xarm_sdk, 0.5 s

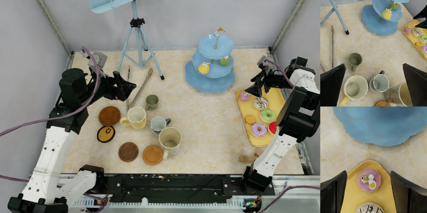R 430 -367 108, 49 74 -47, 83 -56 -2, 65. L 290 165 325, 75 -62 -25, -52 -77 37, 89. Camera -160 12 950, 49 4 -87, 1 -100 -4
right.set_servo_cartesian([429.8, -366.7, 107.6, -177.1, -61.7, 53.3])
right.set_gripper_position(615)
left.set_servo_cartesian([290.3, 164.7, 325.2, 124.1, -63.8, 19.1])
left.set_gripper_position(846)

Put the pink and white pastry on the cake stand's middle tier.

right.set_servo_cartesian([424.5, -374.8, 80.4, -178.1, -59.5, 52.7])
right.set_gripper_position(626)
left.set_servo_cartesian([290.3, 164.7, 325.4, 124.1, -63.8, 19.2])
